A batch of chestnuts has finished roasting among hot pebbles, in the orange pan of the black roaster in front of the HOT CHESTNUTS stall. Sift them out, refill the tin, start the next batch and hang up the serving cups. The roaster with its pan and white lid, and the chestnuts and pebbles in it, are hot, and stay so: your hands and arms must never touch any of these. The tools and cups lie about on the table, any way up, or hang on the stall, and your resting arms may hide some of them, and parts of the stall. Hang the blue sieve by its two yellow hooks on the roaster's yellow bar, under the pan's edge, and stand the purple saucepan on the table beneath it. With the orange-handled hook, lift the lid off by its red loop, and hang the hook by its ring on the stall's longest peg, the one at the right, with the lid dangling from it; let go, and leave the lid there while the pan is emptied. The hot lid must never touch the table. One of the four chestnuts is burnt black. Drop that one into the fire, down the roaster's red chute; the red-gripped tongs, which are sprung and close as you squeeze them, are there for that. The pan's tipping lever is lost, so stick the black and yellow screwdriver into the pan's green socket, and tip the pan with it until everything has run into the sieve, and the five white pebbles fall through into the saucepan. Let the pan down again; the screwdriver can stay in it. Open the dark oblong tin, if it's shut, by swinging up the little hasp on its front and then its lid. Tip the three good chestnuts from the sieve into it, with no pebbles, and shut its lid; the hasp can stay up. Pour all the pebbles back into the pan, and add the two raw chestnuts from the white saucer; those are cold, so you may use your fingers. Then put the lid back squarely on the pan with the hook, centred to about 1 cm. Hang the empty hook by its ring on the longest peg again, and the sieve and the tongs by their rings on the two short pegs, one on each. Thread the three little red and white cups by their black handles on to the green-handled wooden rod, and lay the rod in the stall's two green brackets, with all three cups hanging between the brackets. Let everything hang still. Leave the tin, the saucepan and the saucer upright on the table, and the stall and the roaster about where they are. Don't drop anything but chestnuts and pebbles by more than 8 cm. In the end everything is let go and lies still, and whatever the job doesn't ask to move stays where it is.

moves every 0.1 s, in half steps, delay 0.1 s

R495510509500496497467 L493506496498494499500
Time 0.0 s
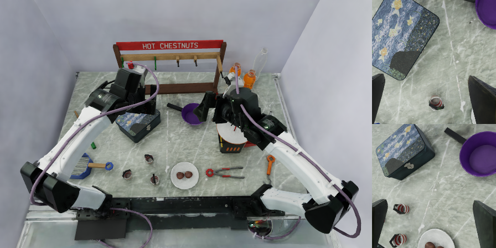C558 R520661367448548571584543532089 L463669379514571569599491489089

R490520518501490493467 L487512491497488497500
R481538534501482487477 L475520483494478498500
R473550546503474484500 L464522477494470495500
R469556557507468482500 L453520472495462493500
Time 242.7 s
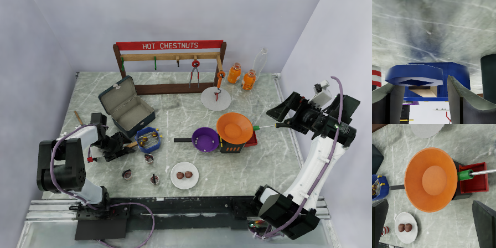C558 R584659361466556576583556496088 L443732358536592513457505590044

L502502494498500499460
L505502486496502499460
L503490481494506498470
L503478479491508498485
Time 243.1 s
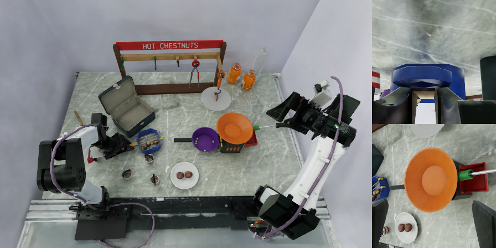C558 R584659361466556576583556496088 L443732358536592513456505590016

L504460480493512499485
L503442484494516498485
L502428504504514498490
L499420526513514498490
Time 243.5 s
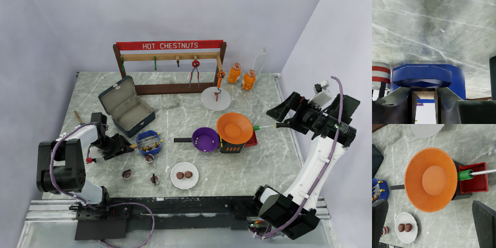C558 R584659361466556576583556496088 L443729355536593507459509591016

L500436521513510498490
L501454514510508498490
L502470504505506497490
L502474504505504497490
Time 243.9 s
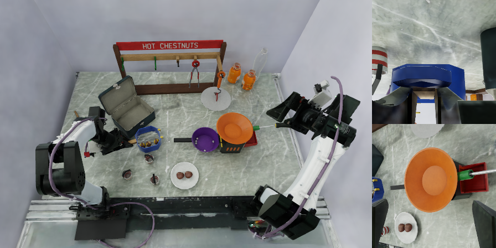C558 R584659361466556576583556496088 L443724357536593509462506592016

L502472507505504497490
L502472510507504498490
L502474510507502498490
L502480510505502497490
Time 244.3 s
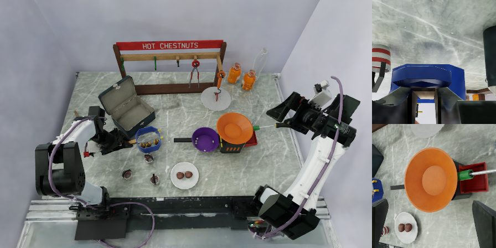C558 R584659361466556576583556496088 L443722357536593509463505593016

L502490504
L503498500
hold
hold
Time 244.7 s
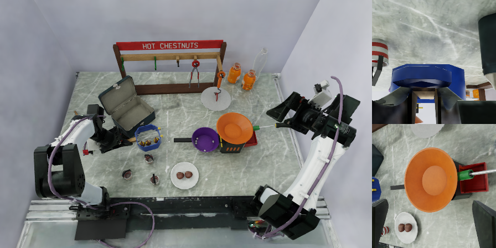C558 R584659361466556576583556496088 L443720358537592511464503593016

hold
hold
hold
hold
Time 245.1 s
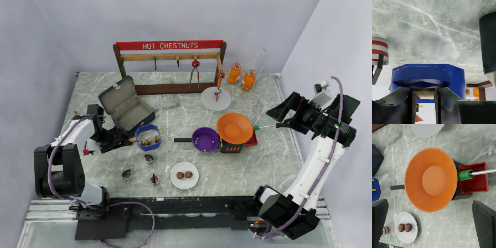C558 R584659361466556576583556496088 L443720358537592511464504593016

hold
L503498503503506500490
L509492505507514501490
L516482509511524502490
L522474514516534503490
L527466518520542504490
L534464516523550504490
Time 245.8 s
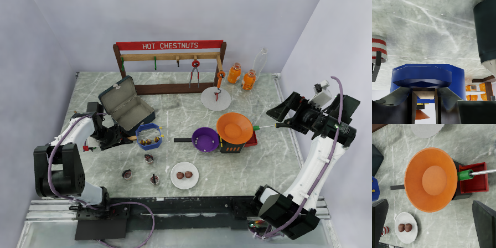C558 R584659361466556576583556496088 L444717361538592513475497597016

L536464513524552505490
L535464512526554507490
L532468512526554510490
L531470513528554511490
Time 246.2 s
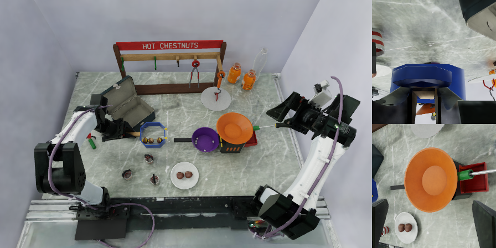C558 R584659361466556576583556496088 L448712364538591515496485599016

L527474515531552513490
L522478517531552516490
L516480522533550520490
L512484526536550523490
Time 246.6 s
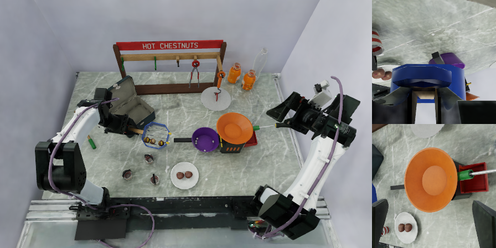C558 R584659361466556576583556496088 L452708367539590518520473594016

L505488531536548526490
L501492535539546529490
L499494544539544531490
L498494548543544532490
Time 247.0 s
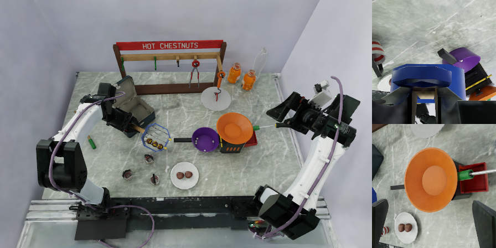C558 R584659361466556576583556496088 L453705370536591522543463582016

L498494554542544534490
L497496556542544534490
L500496558542544534490
L503496558539546534490
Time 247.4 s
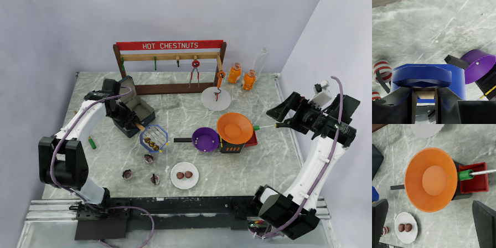C558 R584659361466556576583556496088 L454705376530591529566458563016

L507494553536542532490
L508492552533540529490
L507492546530536526490
L509492542529536525490
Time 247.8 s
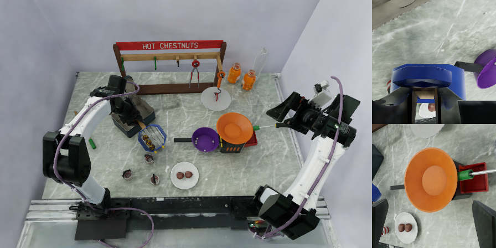C558 R584659361466556576583556496088 L455704380528591532580460545016

L514492539527540526490
L520490538527544526490
L525488535526548528490
L528486529523550528490
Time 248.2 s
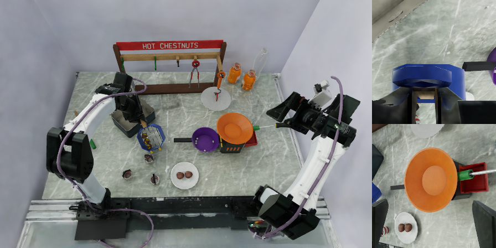C558 R584659361466556576583556496088 L458704384526590534590464525016

L528486519520552528490
L526486512519552530490
L523486504516554530490
L520482501518554531490
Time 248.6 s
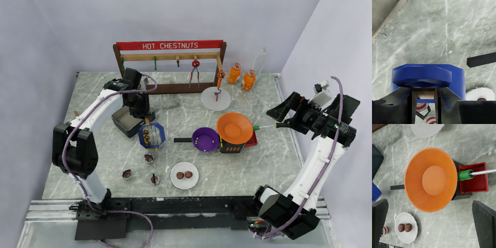C558 R584659361466556576583556496088 L464702386527590534596472499016

L518480500518554531490
L517478499519552533490
L513476501521552531490
L509474502522552533490
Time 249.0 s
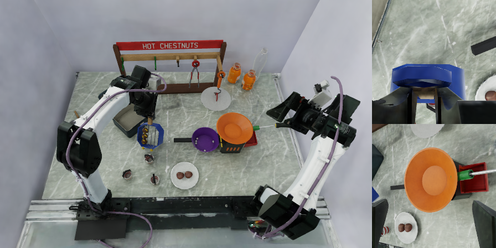C558 R584659361466556576583556496088 L469698385526591532594483472016

L503472505524550534490
L502470510526550534490
L499470513526550534490
L498468517528550535490
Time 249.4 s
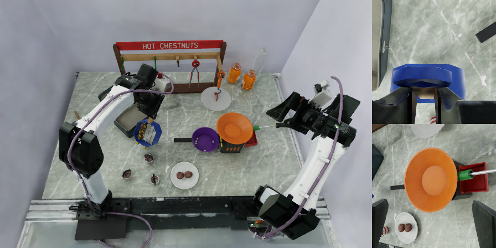C558 R584659361466556576583556496088 L472694384524591533585496448016

L496468526531548535490
L496468531532548533490
L497470540532548533490
L498470548534548535490
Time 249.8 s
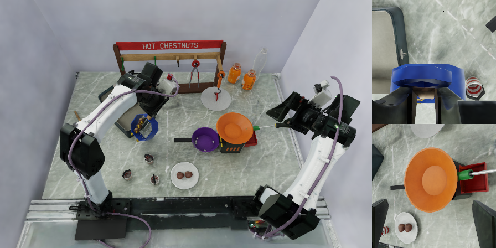C558 R584659361466556576583556496088 L474690385522590536570511429016

L500472558535550533490
L502476565535550533490
L505480573536550532490
L509482584537550527490
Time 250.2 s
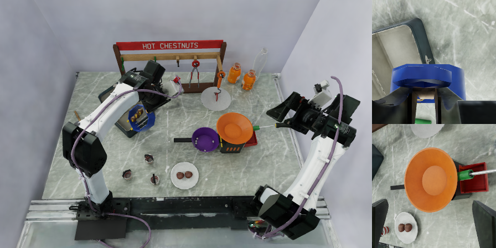C558 R584659361466556576583556496088 L475688390521589540549526417016

L511482573533536520490
L511482573532530518490
L510480567529526515490
L510480567529524512490
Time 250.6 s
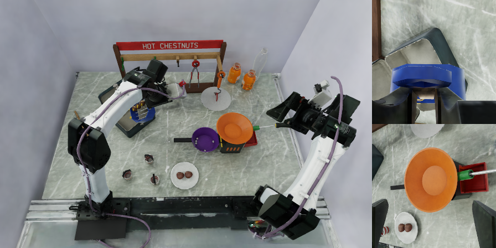C558 R584659361466556576583556496088 L477689396522588542528535411016

L507480565528520511490
L504480556525512508490
L501478551523508507490
L502478549522508506490
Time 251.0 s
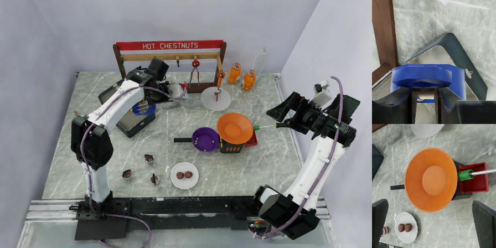C558 R584659361466556576583556496088 L478690400523587544517541410016

L502480549522508506490
L501482551522508506490
L503484548521506503490
L503480542520504501490
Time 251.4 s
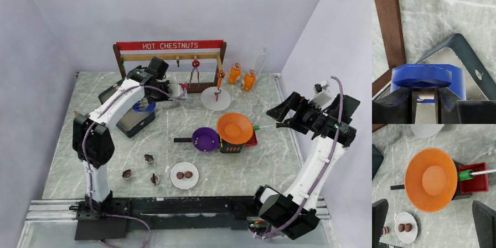C558 R584659361466556576583556496088 L478691403523587545512543411016

L505478536518502500490
L505478531518500500490
L505480528516498500490
L505480528516498500490
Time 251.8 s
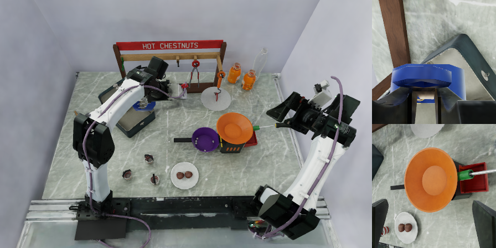C558 R584659361466556576583556496088 L478691404523586546509545411016

L503480527516498500490
L503482527514498499490
L501486520511498499490
L499490513507498501490
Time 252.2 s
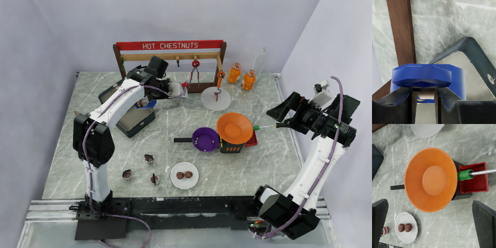C558 R584659361466556576583556496088 L479689406524584549510548413016

L498494506
L499496502
hold
hold
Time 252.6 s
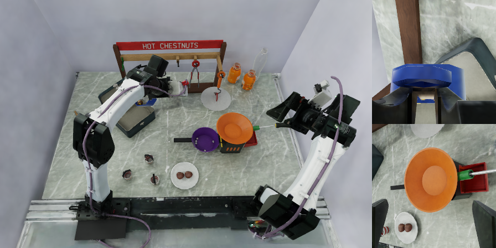C558 R584659361466556576583556496088 L478688408524582552510551415016

L501504496
L500506494
L500504494
L500504494
L500504494
L498504496
L498504496
L499494507511498491490
L498486517523496480490
L491482513528492474490
